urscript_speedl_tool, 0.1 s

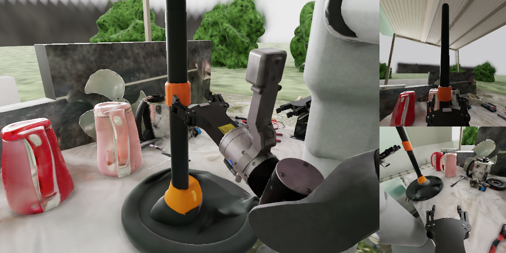R 351 267 853, -92 34 -17, -15 9 98, 69. L 7 119 473, -46 -31 83, 88 -5 47, 67. Camera 473, 0 35 94, 100 1 0

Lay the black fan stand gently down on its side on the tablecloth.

speedl(in_tool([0.037, -0.069, 0.118, 0.27, 0.05, -0.11]), a=5) # right
rq_move(0) # right
speedl(in_tool([0.068, -0.013, 0.016, -0.21, 0.11, -0.06]), a=5) # left
rq_move(12) # left
